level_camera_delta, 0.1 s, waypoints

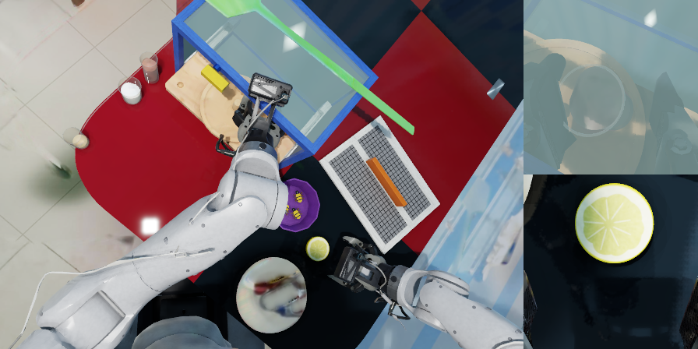R 370 770 -118, -48 85 24, 44 0 90, 92. L 151 638 220, 20 51 84, 97 0 -23, 47. Camera 846, 22 97 11, 97 -22 0

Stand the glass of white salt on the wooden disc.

R500500500499501499501 L491493470500500500501
